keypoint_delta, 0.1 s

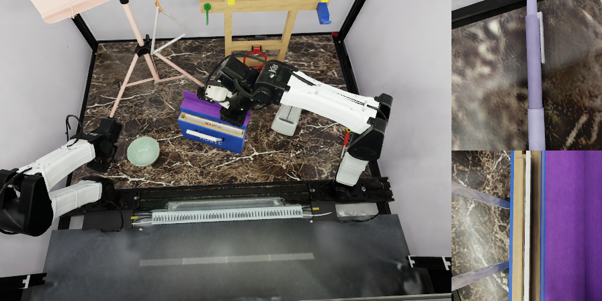R -10 653 386, -43 89 17, 32 -3 95, 14. L -472 862 320, -49 86 14, 26 -1 97, 30. Camera 878, -1 92 38, 100 1 0

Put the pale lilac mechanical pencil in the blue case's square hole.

R500500500 L500502500503500505500500497
